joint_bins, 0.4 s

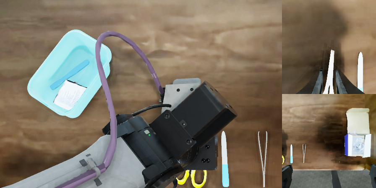R joints 15 75 92 -80 8 13, 275 -260 309, 46 -2 -89, -1 -100 2, 90. L joints -51 117 71 -23 -1 -50, 284 -28 18, 25 -27 -93, -4 -96 26, 15. Camera 148 -2 700, 30 8 -95, 2 -100 -8

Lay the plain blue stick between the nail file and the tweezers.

128 128 128 128 128 128 255 128 123 131 120 128 128 90
